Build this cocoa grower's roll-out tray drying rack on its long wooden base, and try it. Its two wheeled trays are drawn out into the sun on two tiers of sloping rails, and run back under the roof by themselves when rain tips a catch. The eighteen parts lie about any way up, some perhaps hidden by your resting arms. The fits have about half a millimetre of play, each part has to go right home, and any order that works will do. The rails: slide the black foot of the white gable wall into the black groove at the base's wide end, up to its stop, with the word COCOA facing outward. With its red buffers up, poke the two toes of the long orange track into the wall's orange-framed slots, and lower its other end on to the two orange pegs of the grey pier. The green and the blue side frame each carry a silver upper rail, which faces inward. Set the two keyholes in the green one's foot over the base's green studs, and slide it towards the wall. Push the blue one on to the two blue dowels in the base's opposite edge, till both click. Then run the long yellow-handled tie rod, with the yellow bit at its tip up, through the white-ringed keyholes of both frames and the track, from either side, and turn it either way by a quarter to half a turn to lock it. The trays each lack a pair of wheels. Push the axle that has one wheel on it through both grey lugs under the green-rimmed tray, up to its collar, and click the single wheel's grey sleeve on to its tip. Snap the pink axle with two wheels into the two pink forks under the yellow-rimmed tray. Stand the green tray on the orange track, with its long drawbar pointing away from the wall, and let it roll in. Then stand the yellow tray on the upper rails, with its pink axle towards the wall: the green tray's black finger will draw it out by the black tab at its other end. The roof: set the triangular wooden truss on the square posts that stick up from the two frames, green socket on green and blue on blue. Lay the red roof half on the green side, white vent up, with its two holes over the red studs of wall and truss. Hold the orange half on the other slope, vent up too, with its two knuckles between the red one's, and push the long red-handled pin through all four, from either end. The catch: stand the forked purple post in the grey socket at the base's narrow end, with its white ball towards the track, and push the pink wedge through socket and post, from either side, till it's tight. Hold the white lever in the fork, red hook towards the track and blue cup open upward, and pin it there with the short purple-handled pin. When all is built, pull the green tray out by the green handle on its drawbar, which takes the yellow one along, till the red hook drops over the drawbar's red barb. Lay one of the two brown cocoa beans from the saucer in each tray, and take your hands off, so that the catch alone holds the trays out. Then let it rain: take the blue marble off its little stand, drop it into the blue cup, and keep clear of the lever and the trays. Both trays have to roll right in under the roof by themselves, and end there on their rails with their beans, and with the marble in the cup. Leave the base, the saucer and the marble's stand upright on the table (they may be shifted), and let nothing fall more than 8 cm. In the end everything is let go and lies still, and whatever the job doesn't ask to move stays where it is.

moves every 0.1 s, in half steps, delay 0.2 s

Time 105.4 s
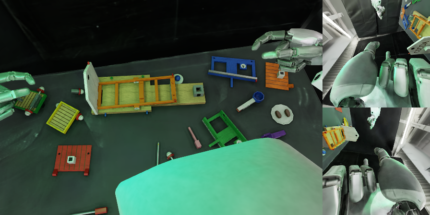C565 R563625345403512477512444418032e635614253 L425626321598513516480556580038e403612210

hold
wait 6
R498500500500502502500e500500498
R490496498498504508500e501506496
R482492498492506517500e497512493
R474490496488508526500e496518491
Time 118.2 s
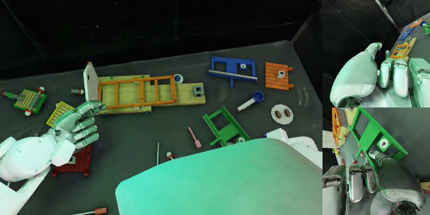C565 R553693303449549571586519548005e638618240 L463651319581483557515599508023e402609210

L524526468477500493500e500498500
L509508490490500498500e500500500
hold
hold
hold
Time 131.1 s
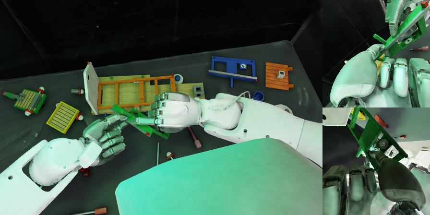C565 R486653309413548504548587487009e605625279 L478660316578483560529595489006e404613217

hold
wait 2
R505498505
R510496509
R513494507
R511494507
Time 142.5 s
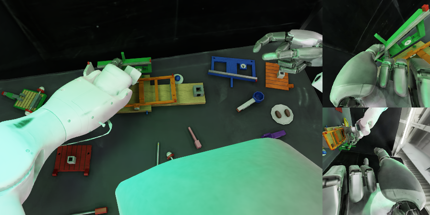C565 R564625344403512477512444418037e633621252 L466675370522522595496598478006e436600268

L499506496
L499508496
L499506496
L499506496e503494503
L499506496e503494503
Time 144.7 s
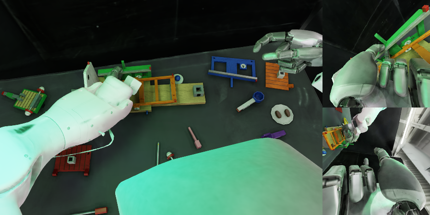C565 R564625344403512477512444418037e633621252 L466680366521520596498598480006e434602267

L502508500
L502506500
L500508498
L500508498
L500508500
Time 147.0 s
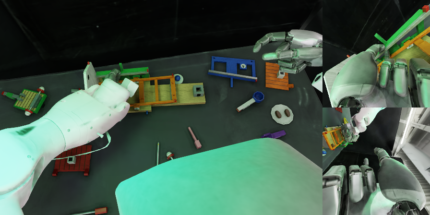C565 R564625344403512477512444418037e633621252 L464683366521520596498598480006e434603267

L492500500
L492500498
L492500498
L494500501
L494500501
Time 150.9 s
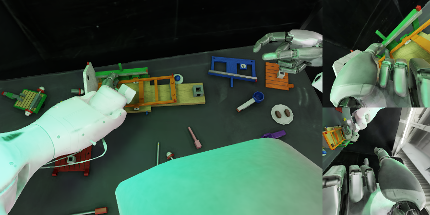C565 R564625344403512477512444418038e633621252 L463682360522519596498598481016e429601264

L497498493
L497500493
L497500493
L497498493
L497498493
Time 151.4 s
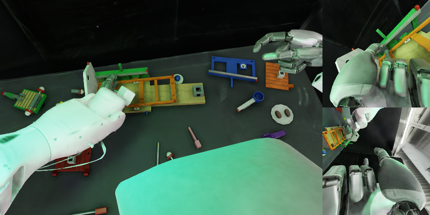C565 R564625344403512477512444418038e633621252 L462681358522519596498598481016e428600263

L497498493
L497498493
L497498493
L499500496
L498500498500500500523
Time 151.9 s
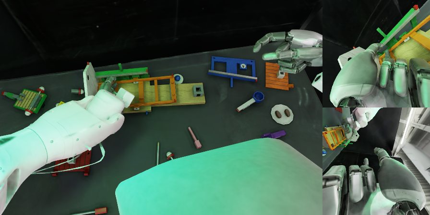C565 R564625344403512477512444418038e633621252 L462681357522519596498598481016e426600262

L500500500500500500523
L500500500500498500512
hold
hold
hold
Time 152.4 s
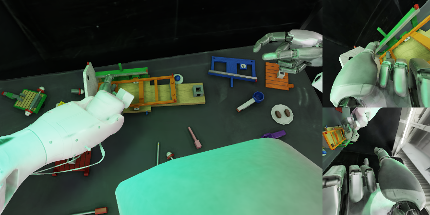C565 R564625344403512477512444418038e633621252 L462681357521519596498598481037e426600262

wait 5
R500500500500500500483
R500500500500500500483
R500500500500500500492
hold
hold
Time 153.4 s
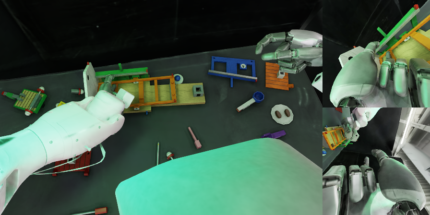C565 R564625344403512477512444418021e633621252 L462681356521519596498598481037e426600262

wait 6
R501506504500502498500e500502500
R505520515501506496500e497504503
R508540528502510492500e492508508
R509558539505514487500e489510512
R512574548506516481500e484512515
R515586553507516477500e481514520
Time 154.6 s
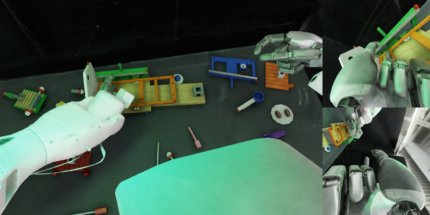C565 R565632348403518483505445417021e632622253 L462681356521519596498598481037e426600262

R516594555510516474500e478514524
R517600553513514468500e476514523
R515602549516510465500e474514525
R515600542519504461500e471514526
R514594538520500459500e471512526
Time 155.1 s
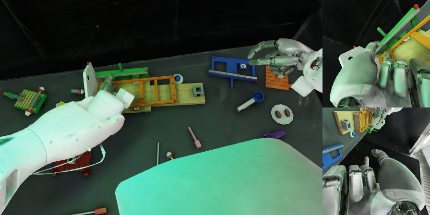C565 R570657362410543499479456413021e627625259 L462681356521519596498598481037e426600262

R511588533522496460500e471508528
R508578527521492462500e473506527
R507566522519488461500e474504525
R506556518519486463500e474504523
R503546513517484469500e477502519
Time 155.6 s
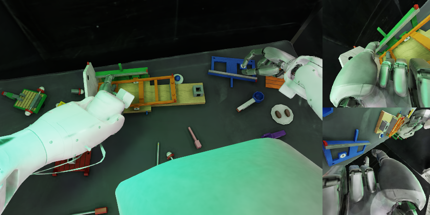C565 R574681370432573508471483406021e619627265 L462681356521519596498598481037e426600262

R500536508512486476500e482502516
R500522508508488481500e487500513
R499512506507492489500e492500508
R500504502e498500502
hold
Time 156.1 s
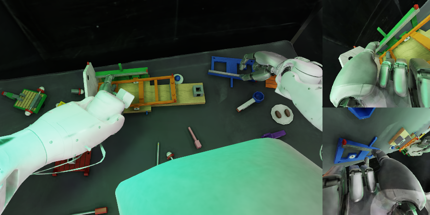C565 R575691373450586510480500402021e615628269 L462681356521519596498598481037e426600262

hold
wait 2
L500488500
L500476500
L498476502
L498488502
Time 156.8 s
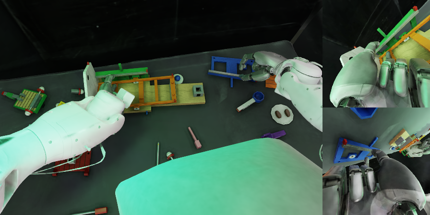C565 R575691373451586511481502402021e614628270 L462679356521520596498598480037e426599261

hold
hold
hold
L502500498500502498500e497502497
L513496495502504492500e490510490
L523488491508504483500e479522477
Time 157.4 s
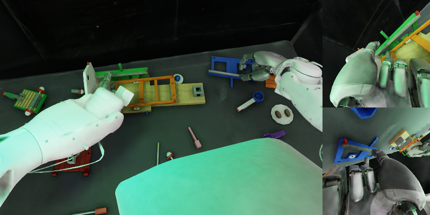C565 R575691373451586511481502402021e614628270 L462677356521519596498598481038e424599260

L525476487513506478500e469532464
L520460486516506475500e464536453
L507440489522504474500e460538442
L490422490528504478500e458536433
L472406487533504483500e459528427
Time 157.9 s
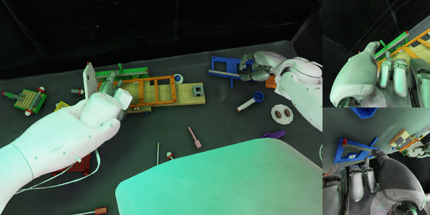C565 R575691373451586511481502402021e614628270 L468669354528504596515599492038e418605252

L454394485536502488500e460520423
L445392481536502496500e464512424
L444394477534502502500e469504429
L449402474531502507500e476498437
L459416474524502510500e481494448
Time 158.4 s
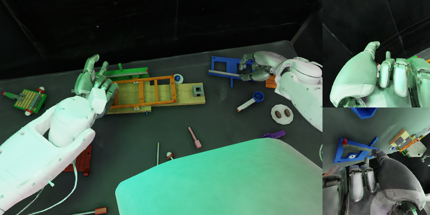C565 R575691373451586511481502402021e614628270 L457638350531467589526593525038e408610233

L472438479519502508500e486494462
L485464486511502505500e493496478
L495488495e498498491
hold
hold
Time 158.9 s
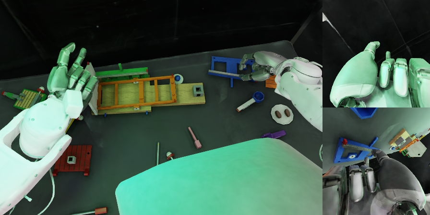C565 R575691373451586511481502402021e614628270 L451624346534457583521590538038e404610223

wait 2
L498496500502500500500e500500498
L491484502509500504500e498500498
L485470505517502506500e499502496
L479458503522504509500e500504492
L473450500528506513500e498504489
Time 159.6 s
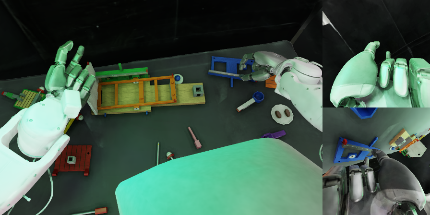C565 R575691373451586511481502402021e614628270 L449621347536452580519588544038e404610222

L470444495533508516500e499504487
L472444489536510523500e499504487
L475448484535512528500e499504485
L477456476534514532500e499504485
L480470469530516538500e498504483
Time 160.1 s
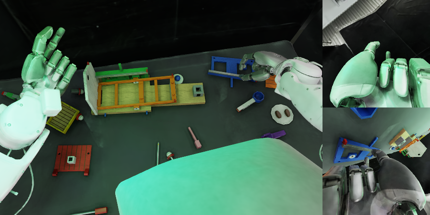C565 R575691373451586511481502402021e614628270 L443607346550439561511574566038e403611220

L483488465527518543500e498504483
L484504463522520546500e500504484
L482522461515520549500e498504483
L478538460507518549500e498502481
L476550460501516549500e498500481
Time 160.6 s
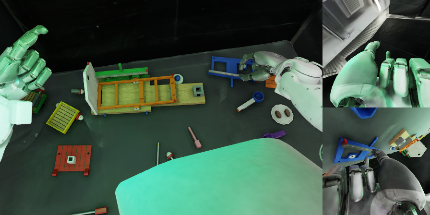C565 R575691373451586511481502402021e614628270 L439602337581452535498557582038e403612216

L470558460497516549500e498500483
L465562463494514544500e499500487
L463560465491512539500e499500487
L464556467490510535500e498500489
L467548472492506527500e500500492
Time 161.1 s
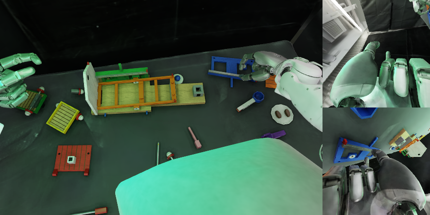C565 R575691373451586511481502402021e614628270 L431616326598493521487554583038e403612212

L476534480492504519500e499500494
L484520488493502511500e500500498
L493506496e500500500
L498502500
hold
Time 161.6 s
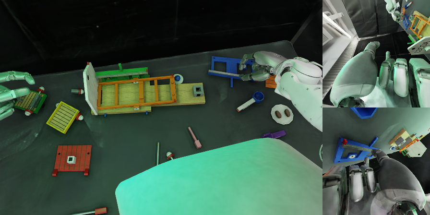C565 R575691373451586511481502402021e614628270 L425626321598512516480556580038e403612210

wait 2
R498506502
R495512503
R491514502
R493514503
R494512501
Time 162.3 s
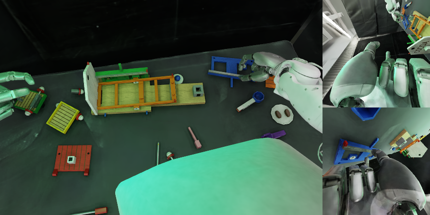C565 R574693374451586511481502402021e613629270 L425626321598513516480556580038e403612210

R496506501
R496508501
R496508501
R496508501498502500500
R496508501
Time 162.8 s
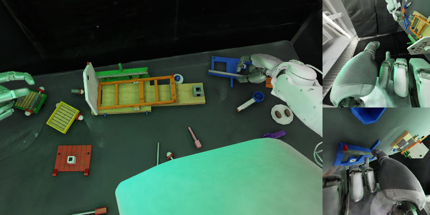C565 R573695374451586511481502402021e611630271 L425626321598513516480556580038e403612210

R496508501
R498506502
R496506501
R496506501
R496506501
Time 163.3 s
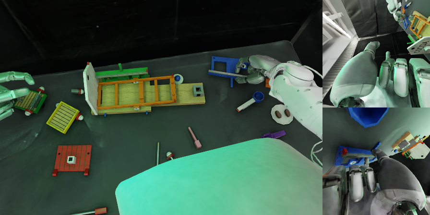C565 R573698374451587511480501402021e609630272 L425626321598513516480556580038e403612210

R498506502
R495504503500500502487
R493502503500500500487
R492502500
R494502501
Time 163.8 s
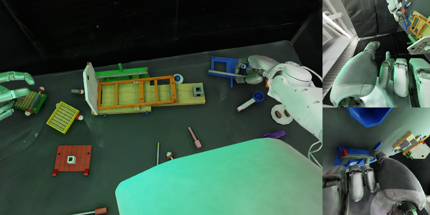C565 R572698375451586511480501402011e608631272 L425626321598513516480556580038e403612210

R496502501500500500493
R498502500500500500493
R498502500500498500495
hold
hold
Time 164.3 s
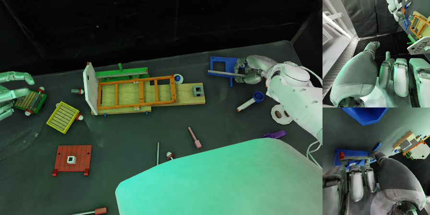C565 R571699375451586511480501402006e608631273 L425626321598513516480556580038e403612210

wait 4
R500488500
R500476500
R504480501
R502480500
R500474500
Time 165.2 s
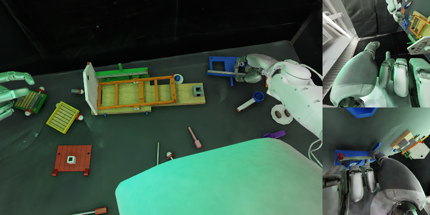C565 R571696375451587511481501402006e609630272 L425626321598513516480556580038e403612210

R502480502
R503490503
R502492502
R502492502
R502496502
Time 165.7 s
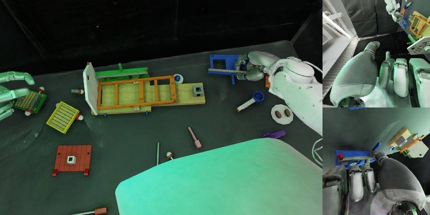C565 R571692374451587510481501402006e611629271 L425626321598513516480556580038e403612210

R502496502
R502496502
R500496502
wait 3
R494494501500502502496e500500500
R477478503502504509496e504498499
R456460502502504517496e507496497
R436442500502504525496e511494496
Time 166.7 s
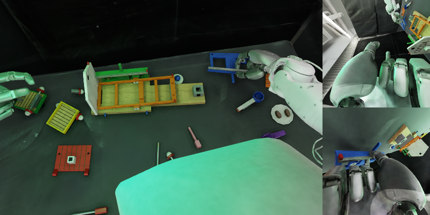C565 R569690375449585511480501402006e612628271 L425626321598513516480556580038e403612210

R420426492501506533496e515490495
R410420481496508536496e518488494
R405418466489506539496e518488494
R403420449483504539496e520488492
R407426433477502538496e521486490
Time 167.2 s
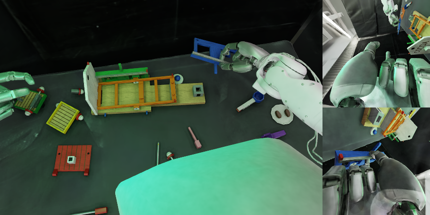C565 R547670371425565513475491404006e616626270 L425626321598513516480556580038e403612210

R409434422471500536496e521486490
R418444411466498533496e518486492
R427456407465496527496e518488492
R441466410466494521496e514490491
R453472419470494516496e512492492
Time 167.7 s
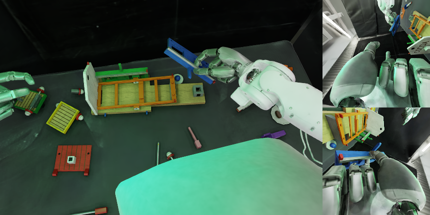C565 R525655352409541500482460410006e621623268 L425626321598513516480556580038e403612210

R466482435475496509496e510492494
R480492461485496505496e505496497
R493498486e502498498
hold
hold
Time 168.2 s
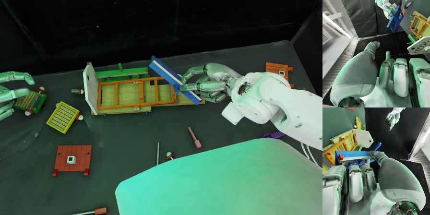C565 R516649336405530489491441420006e623621267 L425626321598513516480556580038e403612210

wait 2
R493504494496500501496e497500503
R471512483484498507496e487500513
R446524469473494512496e473502527
R428532457462494512496e463500535
R423536450457494509496e458496542
